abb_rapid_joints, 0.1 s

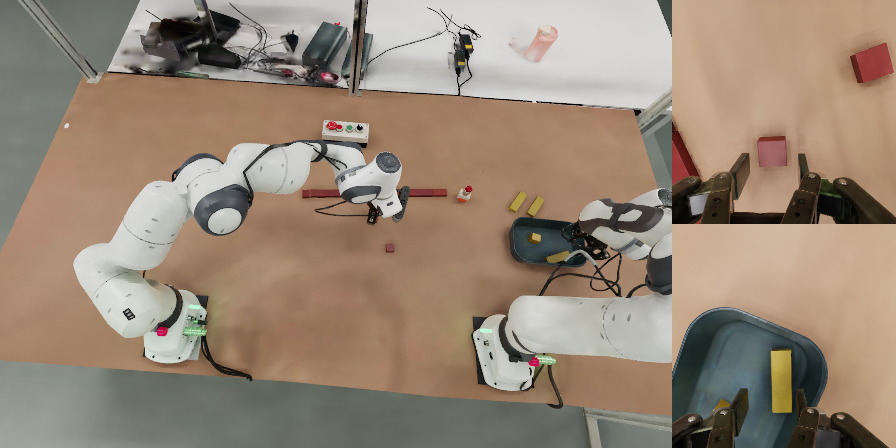R joints -8 -8 -34 -159 -8 152 36, 298 -764 96, 0 0 -100, -93 -36 0, 48. L joints -43 54 -23 -79 24 126 33, 386 -98 32, -1 1 -100, -97 24 1, 48. Camera -141 14 1178, 39 1 -92, 8 -100 2
T_ROB_R: MoveAbsJ [-7.6,-8.1,-33.7,-159.2,-8.2,151.7,36.4], vmax, fine, tool0;
T_ROB_R: g_MoveTo 47.5;
T_ROB_L: MoveAbsJ [-42.7,53.7,-22.9,-78.8,24.4,125.9,32.9], vmax, fine, tool0;
T_ROB_L: g_MoveTo 47.5;

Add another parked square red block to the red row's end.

T_ROB_R: g_MoveTo 47.6;
T_ROB_L: MoveAbsJ [-42.8,54.1,-22.8,-78.4,24.5,126.0,32.3], vmax, fine, tool0;
